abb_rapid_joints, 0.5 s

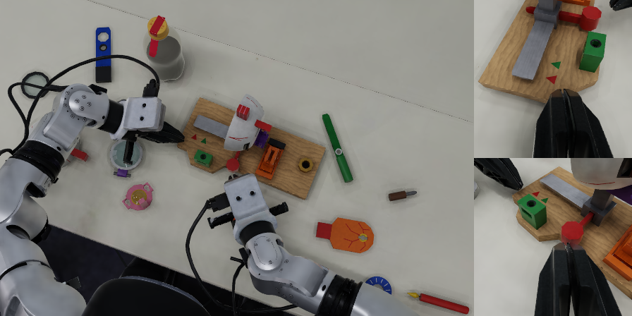R joints -46 -45 75 -25 68 12 -42, 274 12 44, 68 55 -49, 64 -77 1, 0. L joints -43 51 -39 34 -29 -6 -68, 315 124 30, 14 -81 -57, -98 -18 1, 0. Camera 84 -55 941, 24 8 -97, 31 -95 0
T_ROB_R: MoveAbsJ [-46.0,-44.7,75.5,-25.2,67.7,12.1,-41.7], vmax, fine, tool0;
T_ROB_R: g_MoveTo 0.0;
T_ROB_L: MoveAbsJ [-43.0,51.3,-38.9,34.4,-29.0,-6.3,-68.2], vmax, fine, tool0;
T_ROB_L: g_MoveTo 0.0;

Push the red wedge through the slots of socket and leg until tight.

T_ROB_R: MoveAbsJ [-45.3,-42.3,76.5,-21.3,66.6,11.1,-39.1], vmax, fine, tool0;
T_ROB_L: MoveAbsJ [-42.7,51.2,-39.3,34.2,-29.1,-6.3,-68.1], vmax, fine, tool0;
